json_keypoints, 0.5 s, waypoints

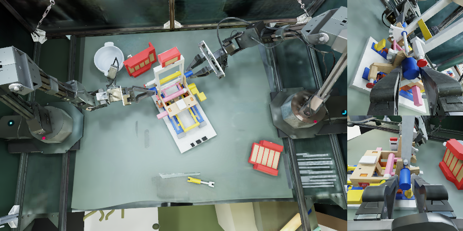R 154 -53 108, -38 86 -35, 91 41 2, 18. L 90 88 108, 20 -97 -13, -53 -21 82, 26. Camera -204 20 861, 26 -1 -97, -6 -100 -1
{"right": {"points": [200.0, -156.0, 149.8, 136.9, -61.2, 107.6, 171.1, -45.6, 108.2]}, "left": {"points": [66.9, 205.0, 123.3, 78.5, 83.4, 126.9, 102.4, 93.1, 89.4]}}

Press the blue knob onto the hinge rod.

{"right": {"points": [201.9, -160.5, 150.2, 146.6, -62.2, 107.8, 164.8, -53.9, 108.2]}, "left": {"points": [65.7, 209.4, 124.1, 85.5, 90.8, 118.1, 95.9, 95.1, 101.5]}}
